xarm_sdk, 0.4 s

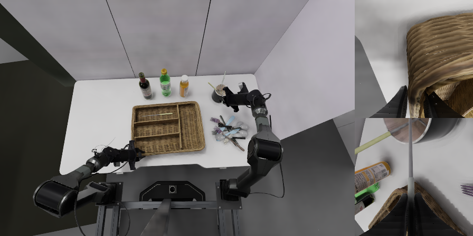R 446 -293 155, 39 46 -80, -63 -50 -59, 6. L 175 140 68, 15 -52 -84, 99 7 13, 17. Camera 29 -39 1012, 35 -1 -94, -2 -100 1
right.set_servo_cartesian([445.8, -292.6, 155.0, -143.4, 5.3, -47.6])
right.set_gripper_position(50)
left.set_servo_cartesian([175.2, 139.6, 67.6, 171.0, 31.9, 89.1])
left.set_gripper_position(145)

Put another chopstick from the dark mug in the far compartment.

right.set_servo_cartesian([433.2, -281.6, 180.5, -139.5, -1.3, -49.5])
right.set_gripper_position(0)
left.set_servo_cartesian([175.3, 139.5, 67.6, 170.9, 31.9, 89.2])
left.set_gripper_position(64)
